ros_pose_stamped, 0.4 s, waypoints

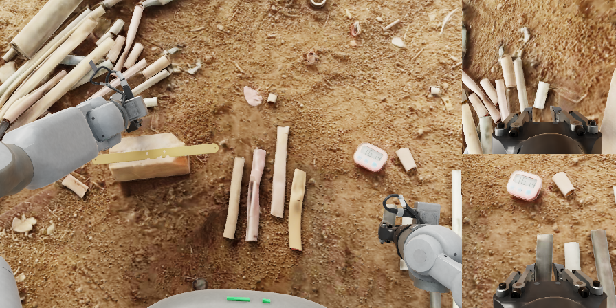R 387 -286 76, 34 0 -94, 0 -100 0, 27. L 623 318 52, 52 -2 -86, -77 -46 -45, 27. Camera 125 35 1239, 32 3 -95, 11 -99 0
right_pose: {position: {x: 0.3867, y: -0.2862, z: 0.0757}, orientation: {x: 0.985, y: -0.001, z: 0.174, w: 0.001}}
right_gripper: {position: 0.0270}
left_pose: {position: {x: 0.6231, y: 0.3181, z: 0.0523}, orientation: {x: -0.821, y: 0.504, z: -0.233, w: 0.132}}
left_gripper: {position: 0.0275}

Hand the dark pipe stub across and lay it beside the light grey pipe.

right_pose: {position: {x: 0.3861, y: -0.2867, z: 0.0537}, orientation: {x: 0.985, y: -0.002, z: 0.173, w: 0.001}}
right_gripper: {position: 0.0000}
left_pose: {position: {x: 0.6425, y: 0.3205, z: 0.0225}, orientation: {x: -0.805, y: 0.530, z: -0.236, w: 0.126}}
left_gripper: {position: 0.0270}
